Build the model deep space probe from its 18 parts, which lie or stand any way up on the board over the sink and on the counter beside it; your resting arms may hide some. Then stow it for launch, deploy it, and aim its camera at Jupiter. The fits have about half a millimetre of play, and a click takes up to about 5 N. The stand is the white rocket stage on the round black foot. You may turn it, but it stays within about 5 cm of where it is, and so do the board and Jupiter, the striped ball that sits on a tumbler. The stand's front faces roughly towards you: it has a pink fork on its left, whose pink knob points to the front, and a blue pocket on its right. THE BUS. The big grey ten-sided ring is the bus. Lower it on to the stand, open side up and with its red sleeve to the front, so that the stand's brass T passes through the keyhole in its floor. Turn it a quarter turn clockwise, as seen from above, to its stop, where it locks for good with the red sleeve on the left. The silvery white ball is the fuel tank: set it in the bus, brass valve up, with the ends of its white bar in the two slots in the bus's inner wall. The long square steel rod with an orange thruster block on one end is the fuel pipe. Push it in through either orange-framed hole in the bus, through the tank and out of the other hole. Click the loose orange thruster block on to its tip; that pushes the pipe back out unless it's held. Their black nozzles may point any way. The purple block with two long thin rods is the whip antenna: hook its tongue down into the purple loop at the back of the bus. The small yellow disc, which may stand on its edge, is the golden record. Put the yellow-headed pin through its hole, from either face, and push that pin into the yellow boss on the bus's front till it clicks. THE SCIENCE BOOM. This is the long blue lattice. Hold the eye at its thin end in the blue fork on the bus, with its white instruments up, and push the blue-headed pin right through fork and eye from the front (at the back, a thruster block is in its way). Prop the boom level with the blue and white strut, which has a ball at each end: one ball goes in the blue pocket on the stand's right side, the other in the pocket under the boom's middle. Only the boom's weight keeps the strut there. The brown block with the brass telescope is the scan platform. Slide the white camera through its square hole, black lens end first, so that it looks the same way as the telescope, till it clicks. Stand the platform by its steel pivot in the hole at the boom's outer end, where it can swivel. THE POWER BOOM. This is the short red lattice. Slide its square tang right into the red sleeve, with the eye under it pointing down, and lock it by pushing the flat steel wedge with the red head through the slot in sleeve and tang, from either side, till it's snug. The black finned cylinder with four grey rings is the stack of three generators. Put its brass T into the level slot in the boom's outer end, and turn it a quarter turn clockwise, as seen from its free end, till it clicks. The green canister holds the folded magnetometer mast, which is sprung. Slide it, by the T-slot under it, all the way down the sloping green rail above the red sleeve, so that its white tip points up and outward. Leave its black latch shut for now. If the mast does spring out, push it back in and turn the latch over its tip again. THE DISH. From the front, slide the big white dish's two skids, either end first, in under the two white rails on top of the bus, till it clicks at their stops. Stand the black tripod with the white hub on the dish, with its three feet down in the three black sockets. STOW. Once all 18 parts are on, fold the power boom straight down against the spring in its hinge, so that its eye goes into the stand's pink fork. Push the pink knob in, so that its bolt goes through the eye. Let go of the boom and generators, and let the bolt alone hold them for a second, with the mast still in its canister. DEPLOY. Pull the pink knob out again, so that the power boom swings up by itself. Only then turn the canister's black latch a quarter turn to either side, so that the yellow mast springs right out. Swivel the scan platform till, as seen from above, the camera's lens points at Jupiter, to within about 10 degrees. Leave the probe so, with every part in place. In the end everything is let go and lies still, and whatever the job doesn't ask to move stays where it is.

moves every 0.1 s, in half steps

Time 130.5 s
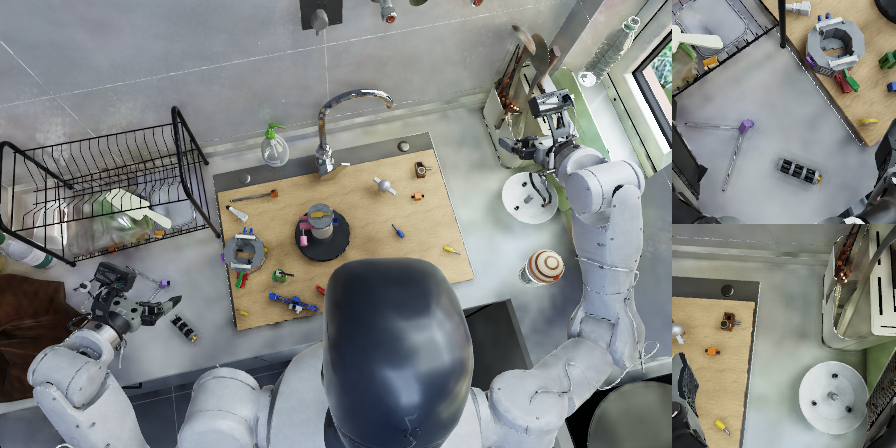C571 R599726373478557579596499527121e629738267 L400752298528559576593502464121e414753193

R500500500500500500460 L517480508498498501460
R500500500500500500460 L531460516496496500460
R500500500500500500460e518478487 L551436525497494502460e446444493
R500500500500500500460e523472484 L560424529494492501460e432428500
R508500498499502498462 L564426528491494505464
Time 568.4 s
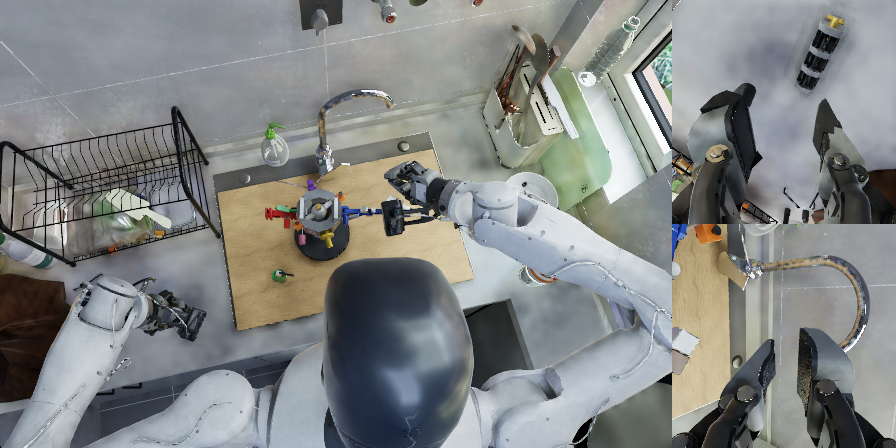C571 R526731352432551553485420558015e629688269 L398785286515598509458514410037e385691209

L480488487495546522500e505446527
L482500483493540519500
L486508485495532515500
L495532491496520509500
L499554494498510504500
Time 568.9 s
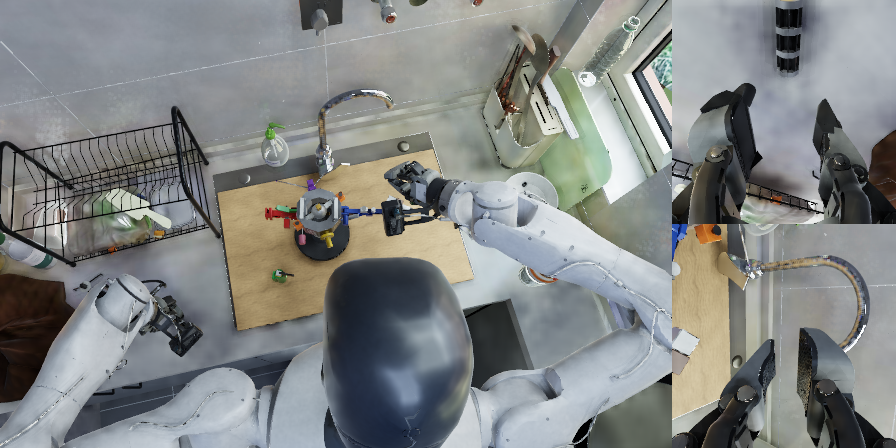C571 R526731352432551553485420558015e629688269 L394787284503600503434504425037e385685214

L501564494e488510538
L500564496e488512538
L501538494
L502512496
hold
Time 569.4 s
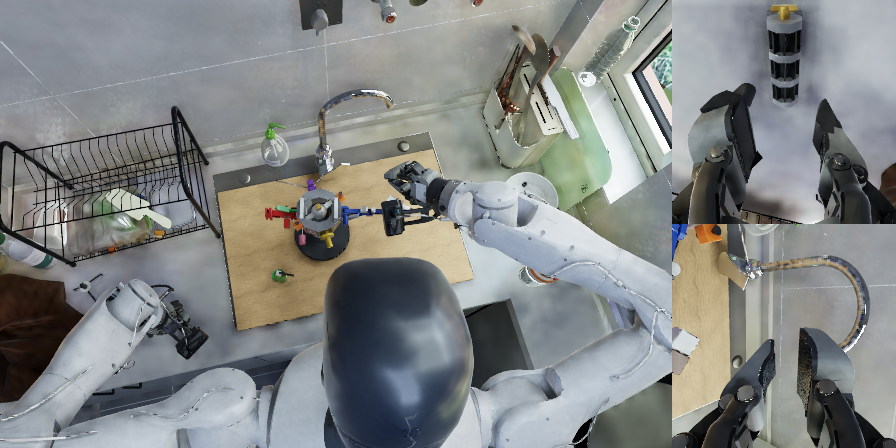C571 R526731352432551553485420558015e629688269 L395798283503600502433503426037e383688221

hold
L501526502499502503500
L502554503
L503560498497500502500
L501552497
L501538497
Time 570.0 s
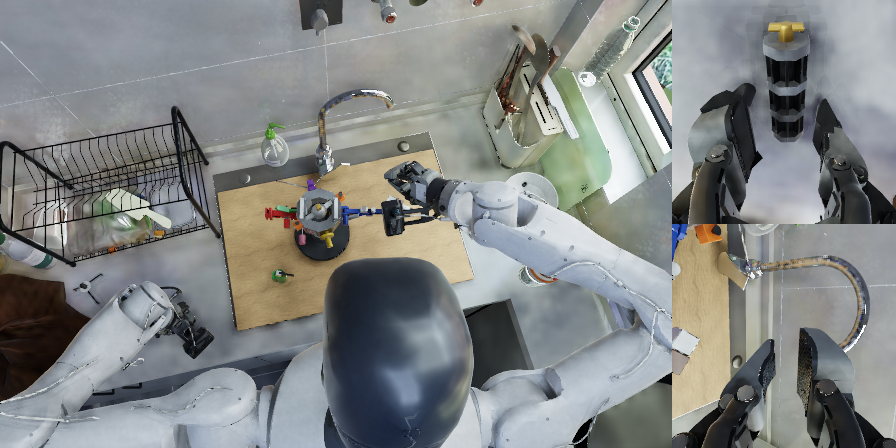C571 R526731352432551553485420558015e629688269 L395809284501600501432501426037e381693226

L501526497
L502512499
hold
hold
hold
L502502499500500500463
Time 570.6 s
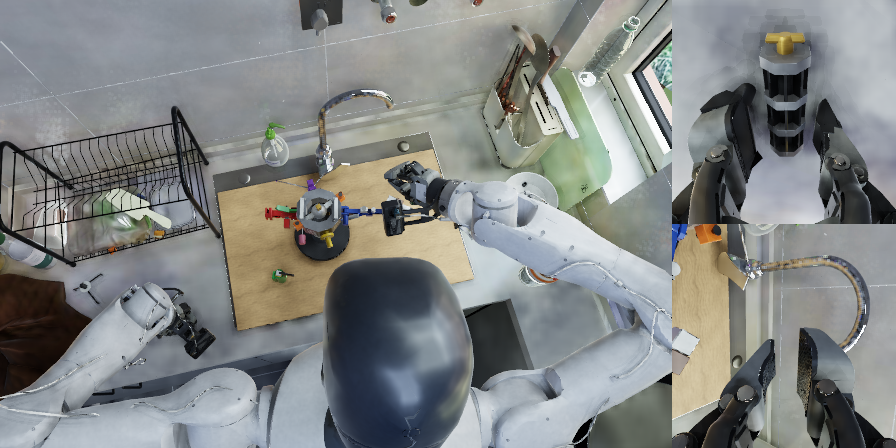C571 R526731352432551553485420558015e629688269 L395812284501600501432501426037e381695227

L502502499500500500463
L501502497500500500476
L500502496500500500476
L500502496500500500476
L500502496
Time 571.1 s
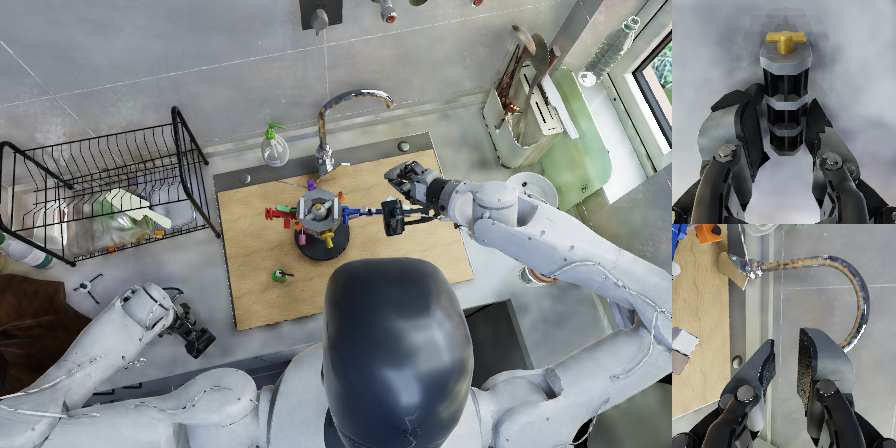C571 R526731352432551553485420558015e629688269 L395812284501600502432502426025e381694227

L500502496
L500502496
L500502496
L500502496
L500502496
L500502496
L500502496
L500502496
L500502496
L500502496
L500502496
L500502496
L500488496
L500476496
L501458502
L500448504
L499466506
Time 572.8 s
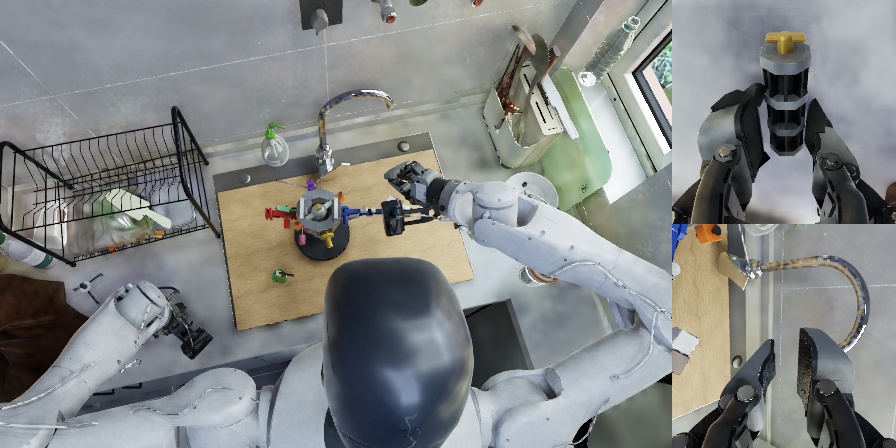C571 R526731352432551553485420558015e629688269 L395804283501600501433502426025e382690224

L499488506
hold
hold
L501474502
L501448502
L498424501
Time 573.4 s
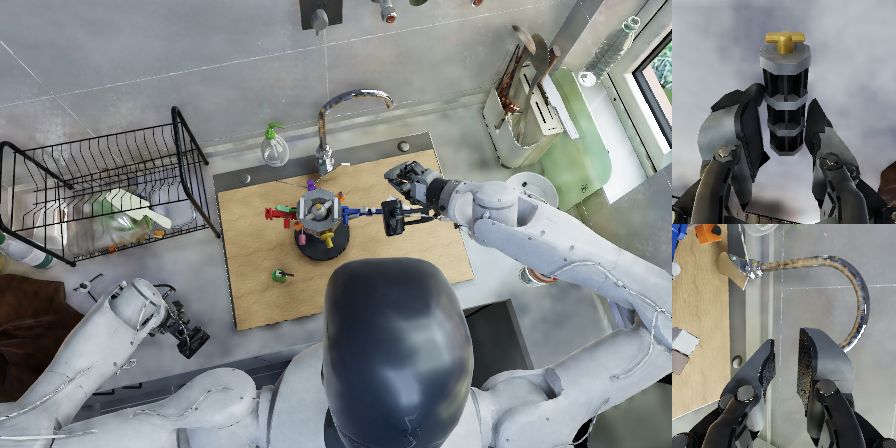C571 R526731352432551553485420558015e629688269 L395797283502600501433502426025e384687220

L497412499501498502490
L486428490502490503490
L478448480503482505490e531448467
L470478462503472505490e532452468
L461498451501468506490
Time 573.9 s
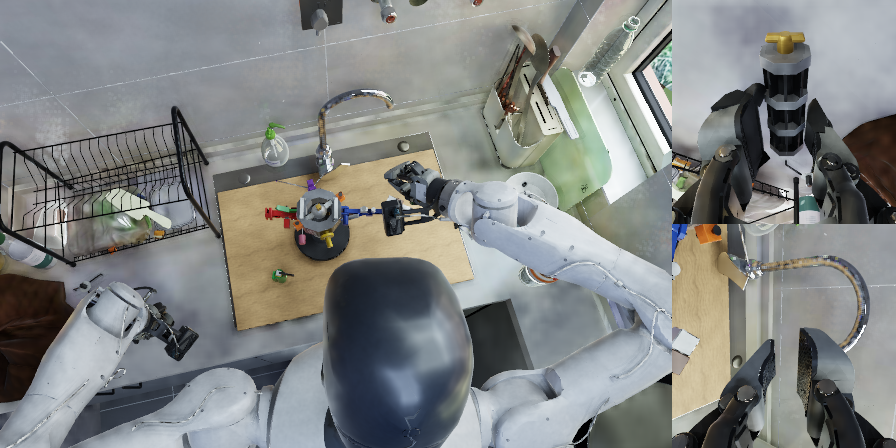C571 R526731352432551553485420558015e629688269 L391783279498600503443502418025e389677212

L455514434500458504490
L450520430503452505490
L450524427503452505490e528474473
L452524431504452507490e525470487
L464518445500458507490
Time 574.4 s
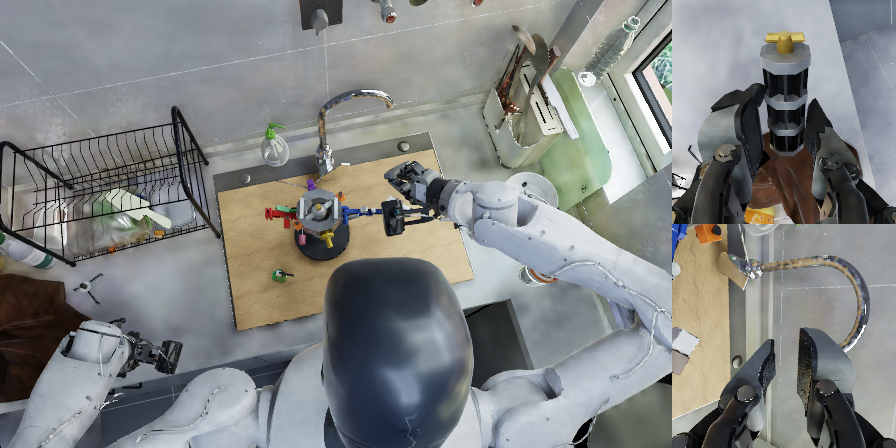C571 R526731352432551553485420558015e629688269 L377789261491600504484502401025e396672204

L480512468499466503490
L505500509501478502490
L522494531500486500490e491494527
L546486563e481494545
L553482571
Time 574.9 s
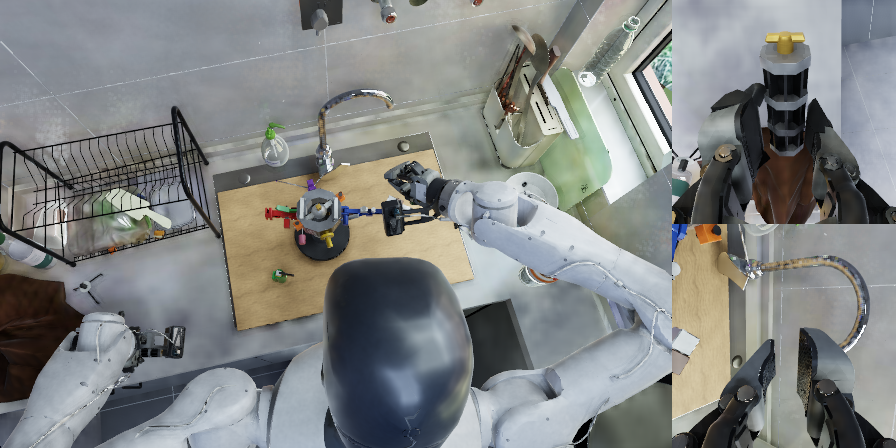C571 R526731352432551553485420558015e629688269 L381787266490599502500502400025e393673208

L564480585501502497490
L568478592502502496490e467522558
L567478593502504496490e471518567
L561480584
L556482579501502497490
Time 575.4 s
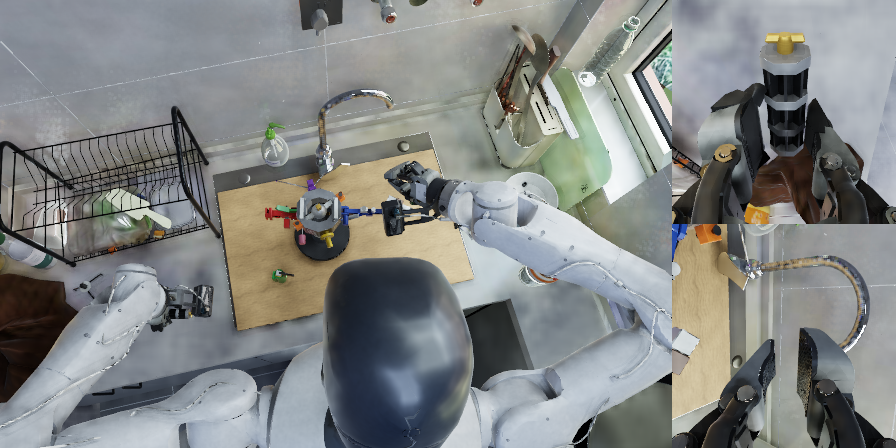C571 R526731352432551553485420558015e629688269 L397782288492600502500502400025e385681223

L556482576
L552482573502502496490
L555482574e484550566
L555484574501500497490
L557486573500500496490
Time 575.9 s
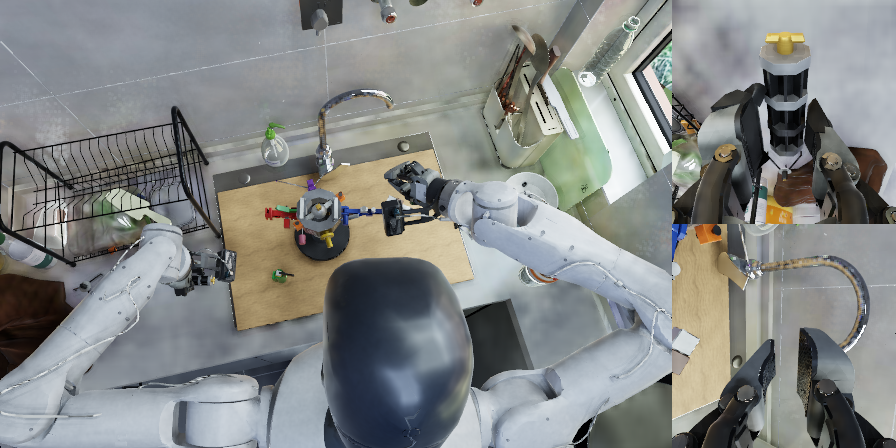C571 R526731352432551553485420558015e629688269 L410778305493600502500502400025e381695238

L565484582500500493490e538424611
L582474602499504491490e574322647
L590462628498506497490e605256682
L601450652498508501490e637222707
L602438670500508507490e664196716
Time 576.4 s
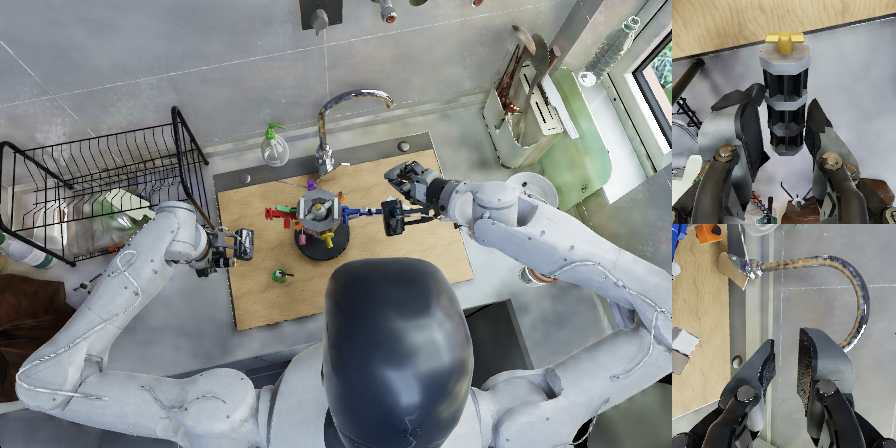C571 R526731352432551553485420558015e629688269 L424779317506600501502501400025e383709251

L596428678501508513490e688178713
L572422670504504518490e697176686
L541422654507500524490e700190649
L496430620510494527490e674226595
L456434593514490527490e640278548
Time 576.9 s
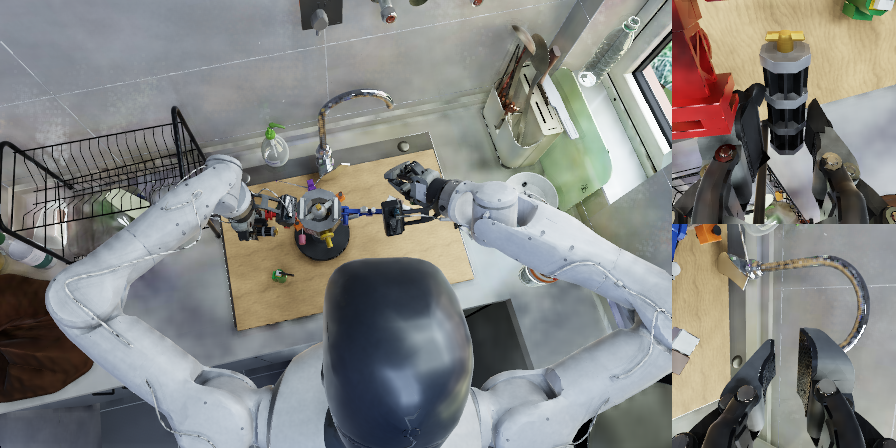C571 R526731352432551553485420558015e629688269 L447776335509599496494496400025e399688278

L429442572516488526490e599342512
L433452548513490518490e552414494
L466476525508494509490
L495496503
hold
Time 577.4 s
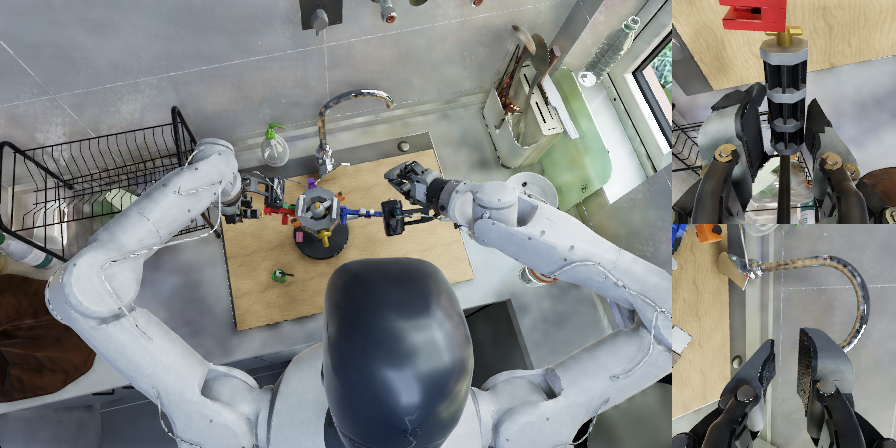C571 R526731352432551553485420558015e629688269 L438769343499600502499502400025e410670280

hold
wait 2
L503500501
L506500501
L507500500501502502490
L507500500
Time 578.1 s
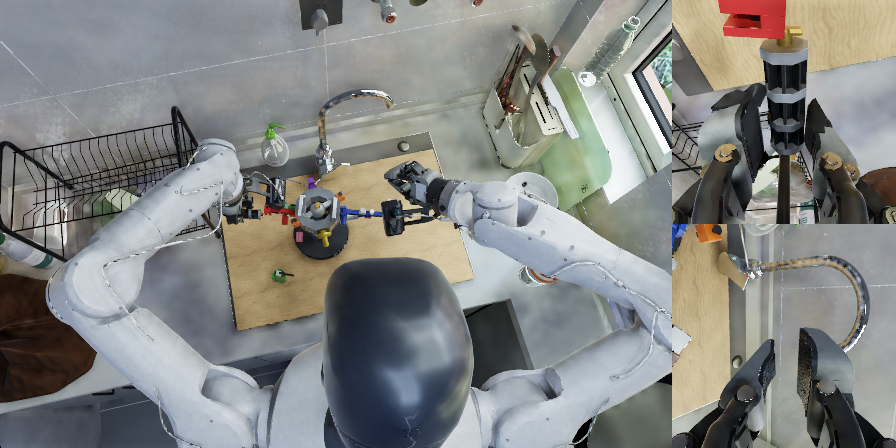C571 R526731352432551553485420558015e629688269 L439769343499600502499502400025e410670280

L507500500
L506500501
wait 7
L504498500
L509498499
L510500501
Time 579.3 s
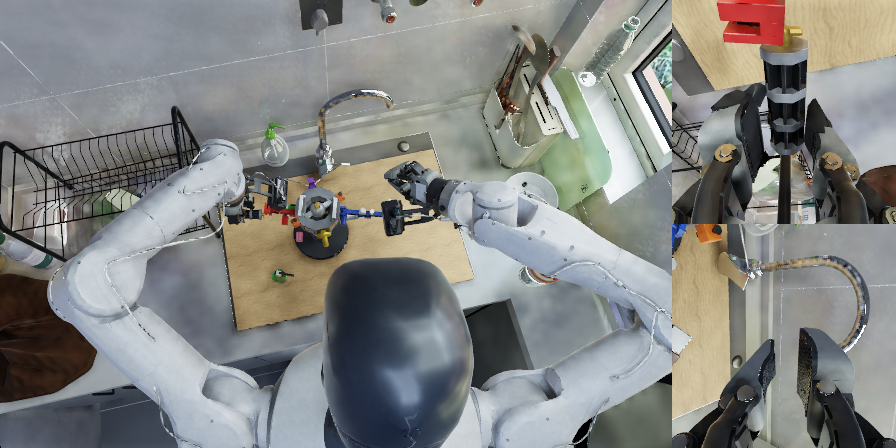C571 R526731352432551553485420558015e629688269 L439769343497600503498503400025e411669280

L512500500
L514498501
L516498499
L519498500
L518498498
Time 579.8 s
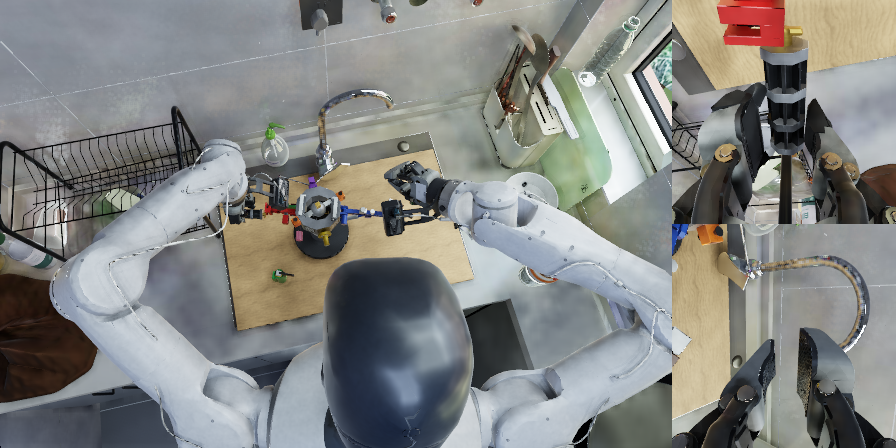C571 R526731352432551553485420558015e629688269 L440769343496600503498503400025e412669281

L518498498
L515496498e508494502
L515496498
L513496499
L515498498
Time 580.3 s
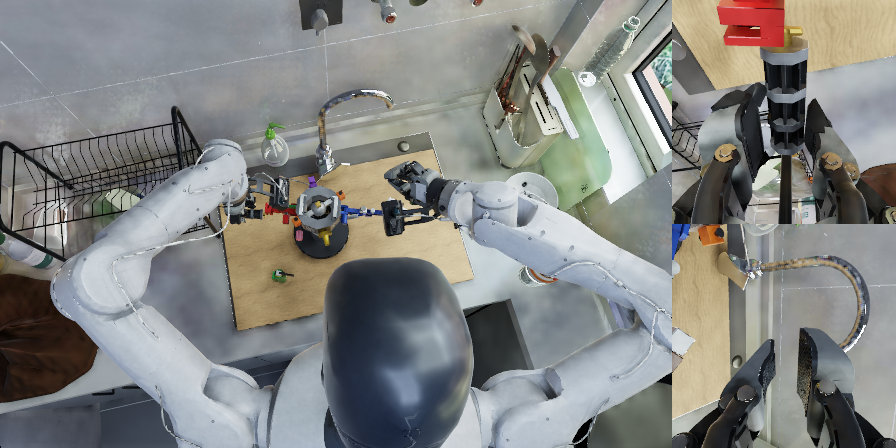C571 R526731352432551553485420558015e629688269 L440769343496600503498503400025e413668281

L515498498
L515498498
L515498498
L515498498
L515498498
L515498498
L515498498
L512498497
L508498498
L508498498498502497490
L508496498
L504496500
L502498499501498497490
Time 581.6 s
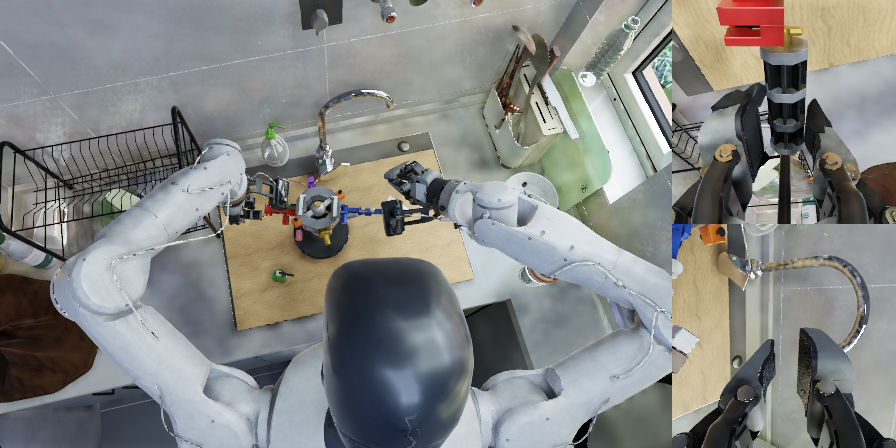C571 R526731352432551553485420558015e629688269 L439769343496600502498502400024e413668281

hold
hold
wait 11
L503498501497502499490
L504498502
L505498504497502499490
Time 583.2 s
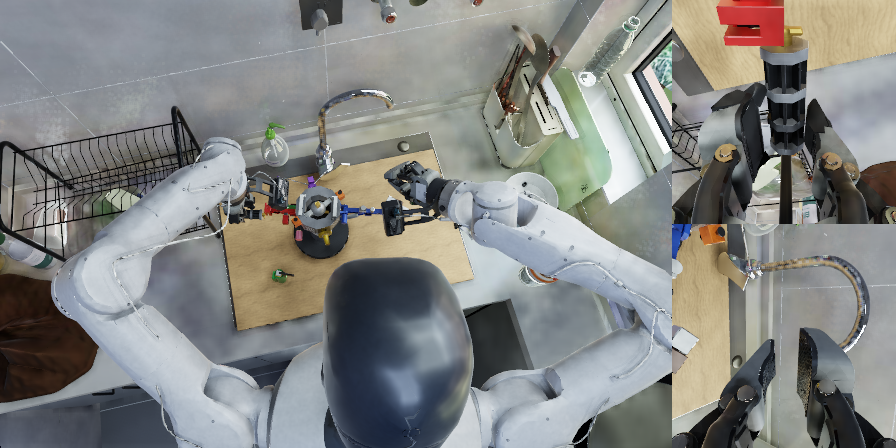C571 R526731352432551553485420558015e629688269 L439769343496600501497501400024e413668281

L508500502
L508500502503500498490
L507498500508500498490
L509496499508500498490
L509496499508500498490
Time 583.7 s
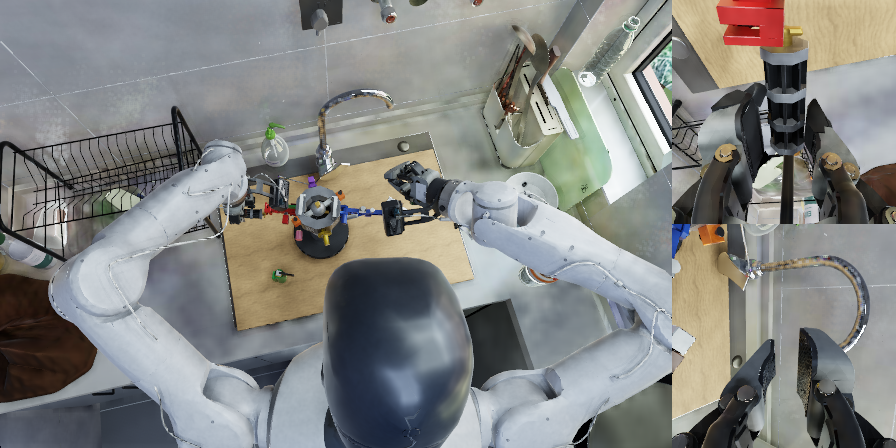C571 R526731352432551553485420558015e629688269 L439769343495600505497505400024e413668280

L511498498501502497490
L514498496492502498490e522490510
L514498501493500497490e522490510
L513498502
L512498500
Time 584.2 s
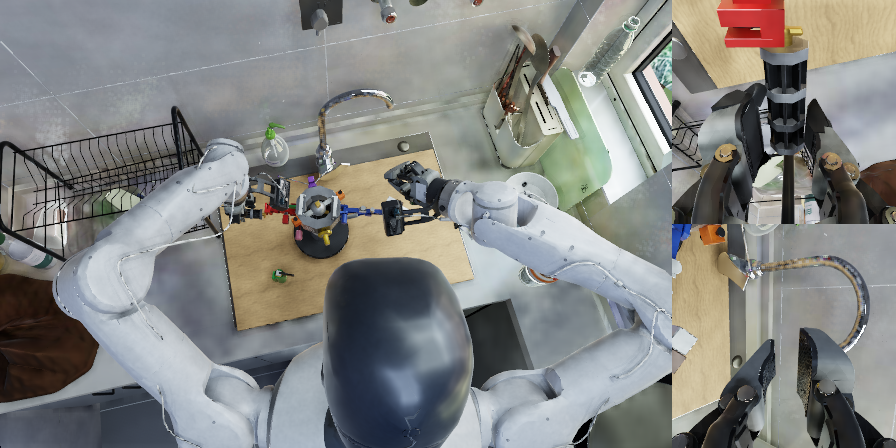C571 R526731352432551553485420558015e629688269 L439769343494600503496503400024e415667281

L513498499
L513498499
L513498499
L513498499
L513498499
L513498499
L513498499
L513498499
L513498499
L513498499
L511498498
L506498499
L503498498
L501498497
hold
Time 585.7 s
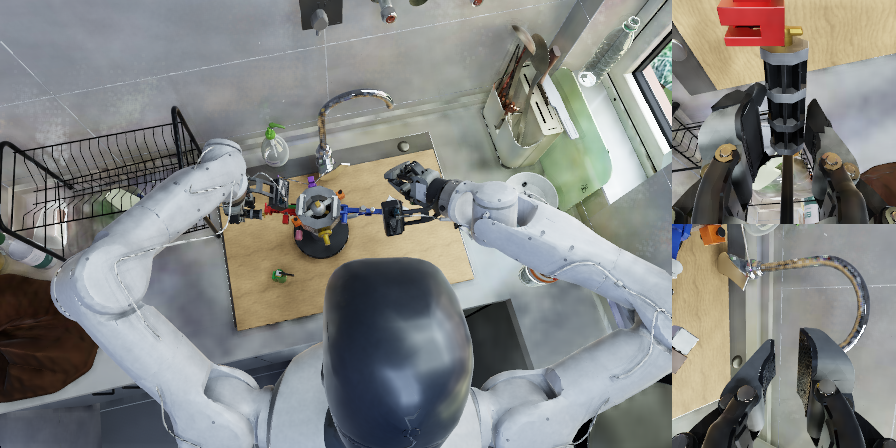C571 R526731352432551553485420558015e629688269 L439769343496600503497503400024e414667281

hold
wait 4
L503500498504498500490
L504500495507500500490
L504498495
L506498499
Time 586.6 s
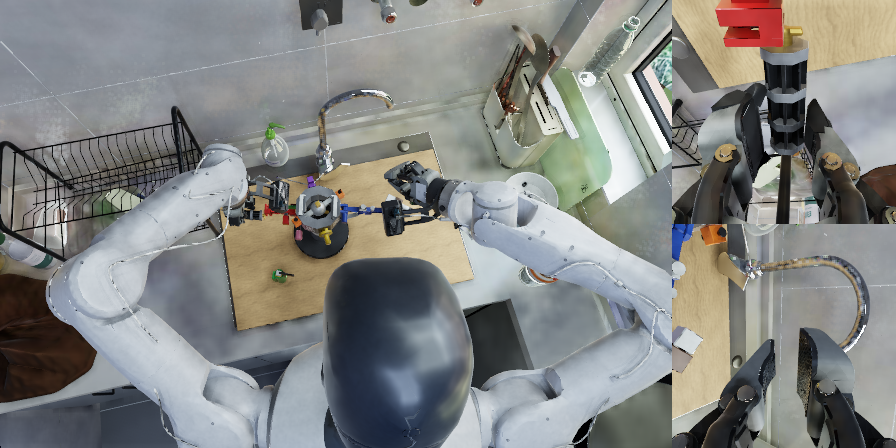C571 R526731352432551553485420558015e629688269 L439769342496600506497506400024e413667279

L507498500497500499490
L506500499493500500490
L509500499492498498490
L509500499492498498490
L510498501499500498490
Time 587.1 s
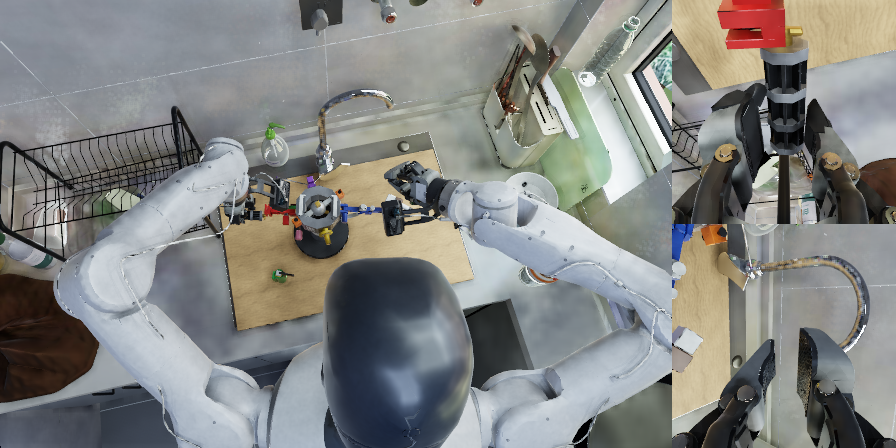C571 R526731352432551553485420558015e629688269 L439769342494600501497501400024e415667281

L513498502508500498490
L512498500507500496490
L512498500e505492497
L512498500e510492501
L512496500
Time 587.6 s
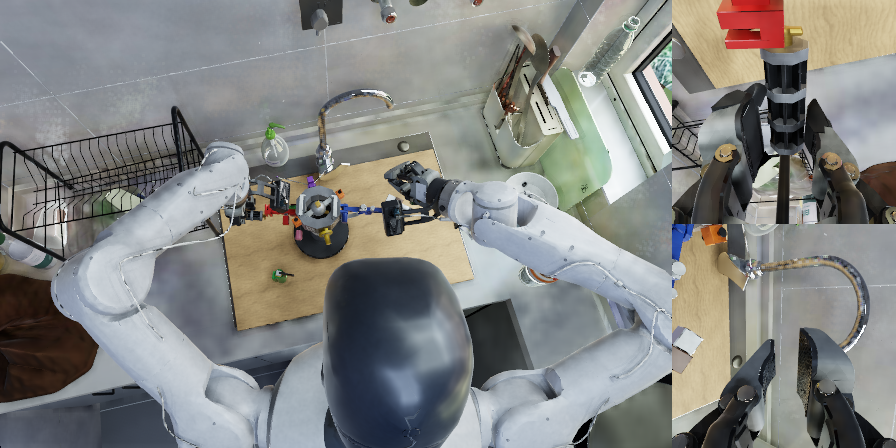C571 R526731352432551553485420558015e629688269 L440769342495600504497504400024e415666280

L512496500
L512498500
L512498500
L512498500
L512498500
L512498500
L512498500
L512498500
L512498500
L508498502
L506498501
L504498502
L500498504
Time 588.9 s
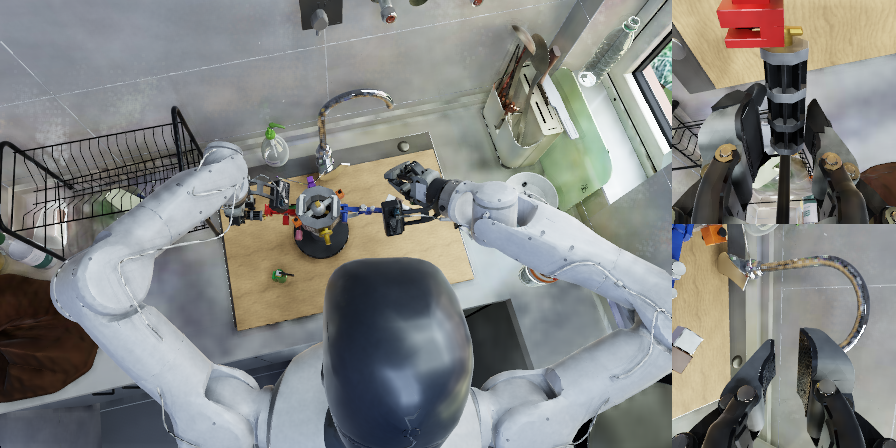C571 R526731352432551553485420558015e629688269 L439769342495600504497504400024e415666280

L502498503
hold
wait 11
L502498503497502499490
L505500504
L506500506497502499490
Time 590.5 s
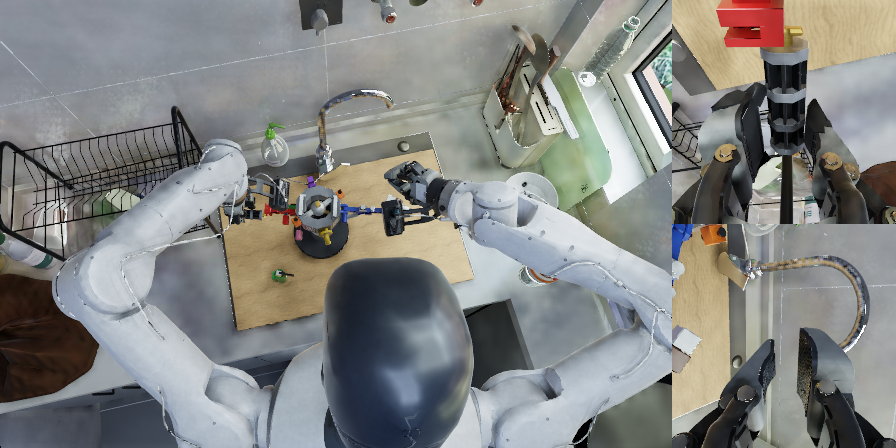C571 R526731352432551553485420558015e629688269 L439769343496600502496502400024e415666281

L508500502
L508500502504500500490
L508498502509500499490
L508498498508502498490
L511498498507500496490
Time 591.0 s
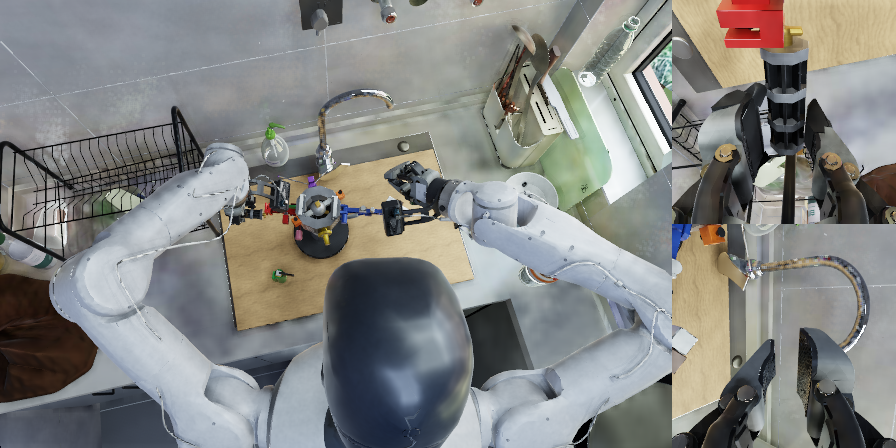C571 R526731352432551553485420558015e629688269 L440769343495600507496507400024e415666280

L511498498501500497490e512490500
L512498497493500497490e525490510
L513498499493500497490
L511498503
L512498500
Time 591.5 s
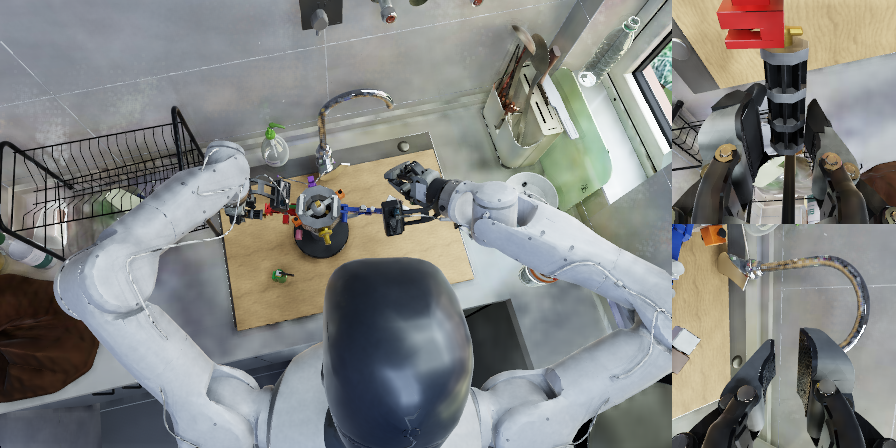C571 R526731352432551553485420558015e629688269 L440769343494600505495504400024e417665281

L512498500
L512498500
L513498499
L513498499
L512498500
L512498500
L512498500
L512498500
L512498500
L512498500
L509498499
L507498496
L504496495
L502496496
L502498496
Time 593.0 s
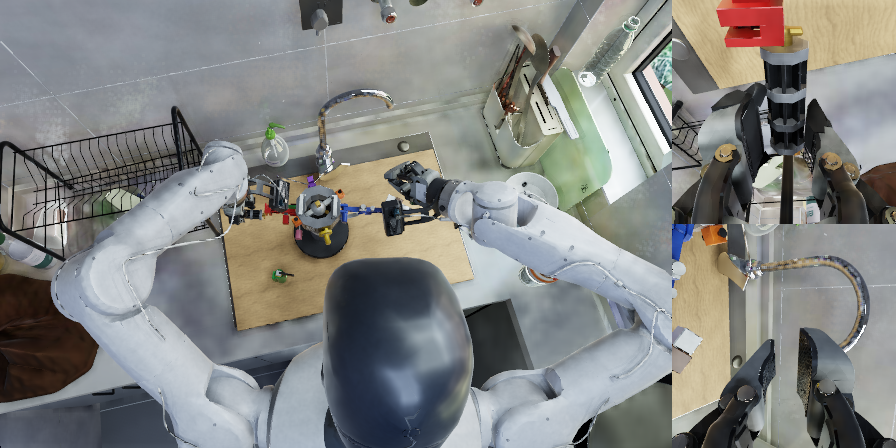C571 R526731352432551553485420558015e629688269 L439768343496600505496504400024e416664280

L502500496
hold
Le507494500
Le507494500
hold
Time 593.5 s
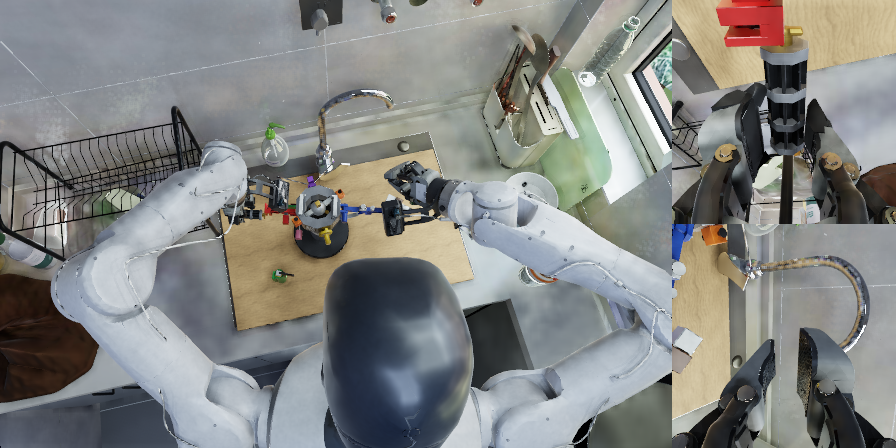C571 R526731352432551553485420558015e629688269 L439768343496600505496505400024e417664280

hold
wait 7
L505498497503498501490
L507498496507498500490
L508498498
L510498496
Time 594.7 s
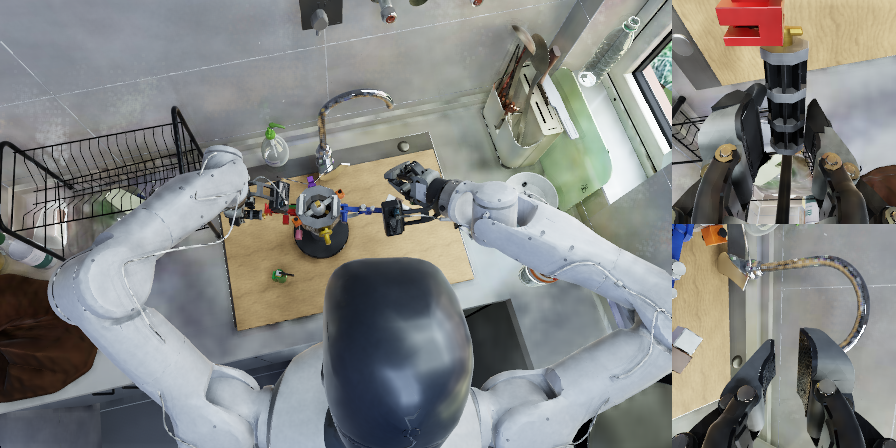C571 R526731352432551553485420558015e629688269 L439768343495600508497508400024e417663279

L510498496494500499490
L510498496492500498490
L510500501492500498490
L510500501492500498490
L513500502501500497490
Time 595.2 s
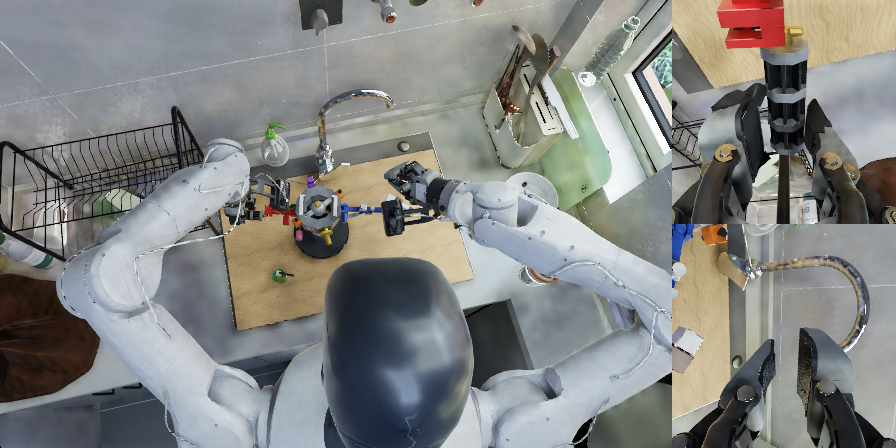C571 R526731352432551553485420558015e629688269 L440768342494600502497502400024e419663281

L515500502507500496490
L513498499505502497490e506488494
L513496499e510490496
L512496500
L512498500
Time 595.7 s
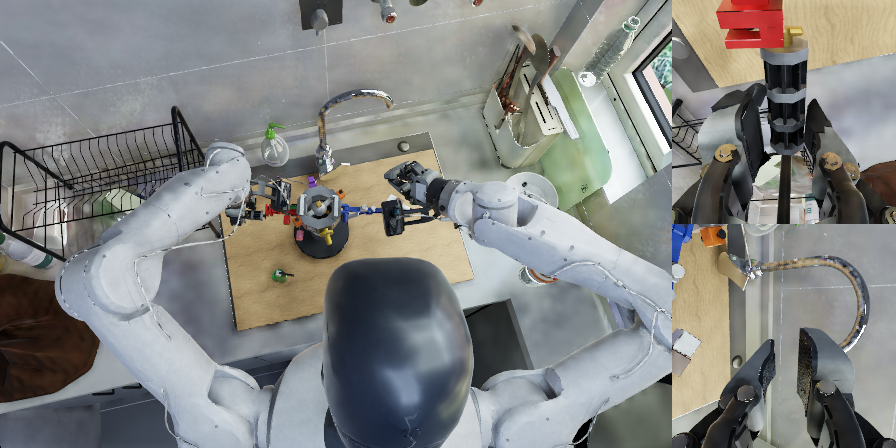C571 R526731352432551553485420558015e629688269 L440768342494600505496505400024e419662280

L512498500
L512498500
L512498500
L511498498
L511498498
L512498500
L510498501
L510498501
L510498501
L507500500
L506500501
L503500501500498496490
L503502501
L501502502
